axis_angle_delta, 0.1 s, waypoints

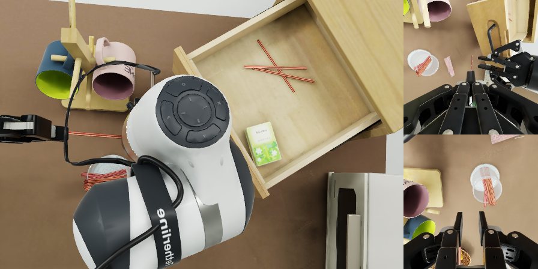R 599 -87 312, -2 21 -98, -100 -6 1, 23. L 605 25 376, 3 -70 -72, 6 -71 70, 2. Camera 553 -140 1010, 10 -8 -99, 5 -99 9

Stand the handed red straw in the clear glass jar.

right position: -0.8 0.4 -2.3; rotation: 0.10 -0.85 0.51 0.7; gripper: 2.3
left position: -2.0 2.6 -2.5; rotation: -0.88 -0.39 -0.28 2.0; gripper: 0.0
